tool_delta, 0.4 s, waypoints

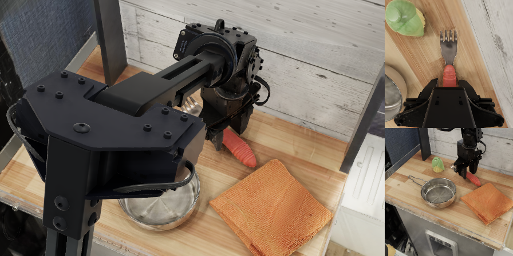R 42 577 389, 0 100 0, 76 0 65, 33. Camera 600, 0 83 56, 100 0 0

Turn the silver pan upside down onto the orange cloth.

R500498476500499500501
